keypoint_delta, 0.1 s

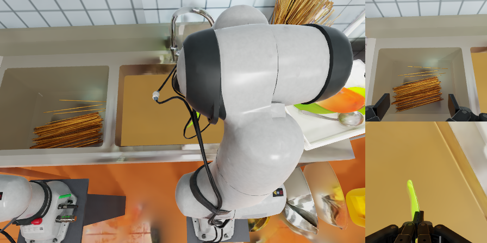R 107 888 401, -11 99 6, 89 12 -45, 3. L -564 493 343, -2 89 45, 100 1 1, 90. Camera 882, 0 94 35, 100 0 0

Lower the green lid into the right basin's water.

R499496499502501498494500502
